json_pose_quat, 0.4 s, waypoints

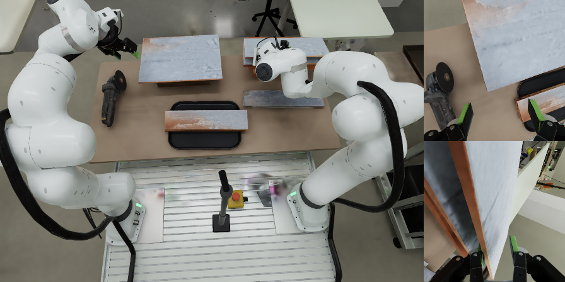R 615 -375 179, 72 -51 -48, 55 -1 83, 42. L 555 334 272, 18 -32 -93, -21 -94 28, 87. Camera -229 18 1069, 42 -1 -91, -6 -100 -2
{"right": {"position": [0.615, -0.375, 0.179], "rotation": [0.483, 0.694, 0.509, 0.161], "gripper": 0.042}, "left": {"position": [0.555, 0.334, 0.272], "rotation": [0.153, 0.978, -0.091, 0.105], "gripper": 0.087}}

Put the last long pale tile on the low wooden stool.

{"right": {"position": [0.599, -0.373, 0.173], "rotation": [0.422, 0.711, 0.555, 0.090], "gripper": 0.044}, "left": {"gripper": 0.086}}
